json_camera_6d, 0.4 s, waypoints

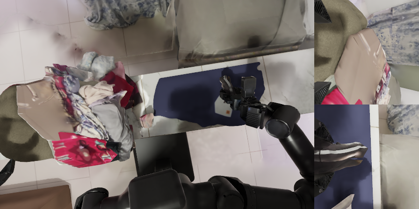R 357 -70 917, -5 -43 90, 99 -13 -1, 57. L -574 174 682, 30 -74 60, 94 35 -3, 103. Camera 990, -2 -5 -100
{"right": {"position": [0.357, -0.070, 0.917], "rotation": [-0.123, -0.894, -0.430, 0.991, -0.132, -0.008], "gripper": 0.057}, "left": {"position": [-0.574, 0.174, 0.682], "rotation": [0.193, -0.572, -0.797, 0.936, 0.352, -0.027], "gripper": 0.103}}

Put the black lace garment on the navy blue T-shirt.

{"right": {"position": [0.357, -0.067, 0.940], "rotation": [-0.116, -0.894, -0.434, 0.992, -0.126, -0.005], "gripper": 0.017}, "left": {"position": [-0.574, 0.174, 0.682], "rotation": [0.193, -0.572, -0.797, 0.936, 0.352, -0.027], "gripper": 0.103}}
